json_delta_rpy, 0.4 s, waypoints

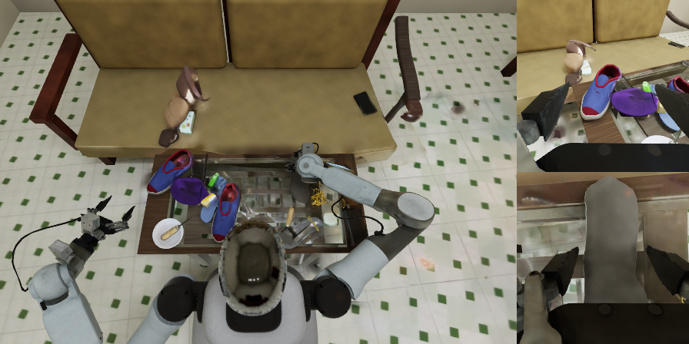R 548 -202 11, 42 -1 -91, -6 -100 -2, 75. L 303 458 251, 89 -36 -27, -37 -93 0, 92. Camera -17 -4 1147, 43 -1 -90, -1 -100 1

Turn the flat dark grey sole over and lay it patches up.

{"right": {"position": {"x": 0.9, "y": 2.0, "z": -0.9}, "rotation": {"roll": -0.1, "pitch": -0.2, "yaw": 0.0}, "grip": 0.41}}
